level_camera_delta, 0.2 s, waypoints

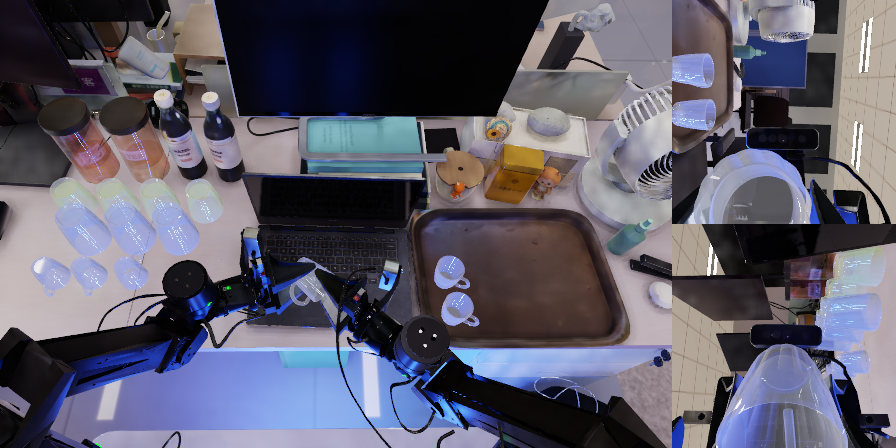R -7 656 275, -77 0 64, 0 100 0, 73. L -29 666 297, 95 1 31, 0 -100 3, 46. Camera 847, 2 86 51, 100 -2 0

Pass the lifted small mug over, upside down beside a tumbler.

R505506495498499498501 L494499497500501500454
